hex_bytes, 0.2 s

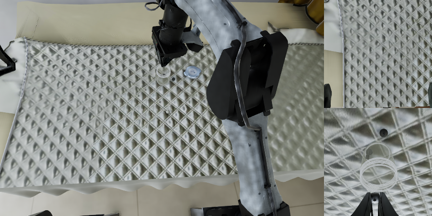R 18 463 384, -15 99 -6, 35 0 -94, 9. L -297 263 202, -1 89 45, 100 -1 5, 98. Camera 556, 3 90 44, 100 -3 0

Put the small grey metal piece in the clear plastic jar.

81080A8557F47F6803F19800800800800800800000
